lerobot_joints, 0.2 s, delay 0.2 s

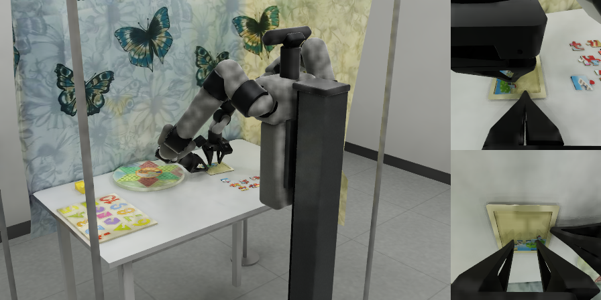R joints -66 20 -84 -60 -40 -36 -46, 476 -96 27, 6 0 -100, 17 99 1, 40. L joints -31 20 -47 -63 7 -14 -62, 462 -40 16, -15 -82 -55, -98 21 -5, 0. Camera -1113 1165 818, 72 -60 -34, -64 -77 0
{"right_j1.pos": -65.7, "right_j2.pos": 20.5, "right_j3.pos": -84.1, "right_j4.pos": -60.3, "right_j5.pos": -40.2, "right_j6.pos": -35.8, "right_j7.pos": -46.3, "right_grip.pos": 44, "left_j1.pos": -31.4, "left_j2.pos": 19.5, "left_j3.pos": -47.0, "left_j4.pos": -63.4, "left_j5.pos": 6.6, "left_j6.pos": -13.8, "left_j7.pos": -62.3, "left_grip.pos": 0}

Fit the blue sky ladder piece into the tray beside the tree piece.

{"right_j1.pos": -69.1, "right_j2.pos": 28.5, "right_j3.pos": -91.4, "right_j4.pos": -76.7, "right_j5.pos": -35.1, "right_j6.pos": -26.4, "right_j7.pos": -47.6, "right_grip.pos": 45, "left_j1.pos": -30.5, "left_j2.pos": 19.9, "left_j3.pos": -48.0, "left_j4.pos": -62.6, "left_j5.pos": 5.9, "left_j6.pos": -12.8, "left_j7.pos": -62.2, "left_grip.pos": 0}
